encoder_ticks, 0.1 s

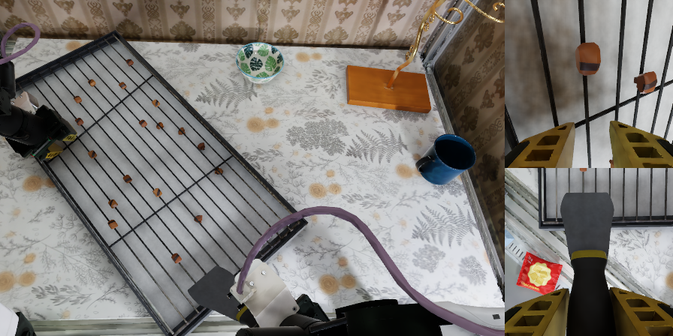R joints 90 67 61 -65 15 49, 35 -62 180, 25 32 -91, 66 -75 -8, 31. L joints 7 112 77 -40 17 -31, 414 331 49, 29 -24 -93, 59 -72 37, 25. Camera -11 -5 727, 47 -8 -88, -3 -100 7
3077,2809,2738,1311,2220,2604,31,2129,3322,2919,1598,2238,1691,25

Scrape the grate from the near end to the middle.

3079,2801,2727,1295,2226,2605,0,2126,3330,2907,1564,2241,1693,26
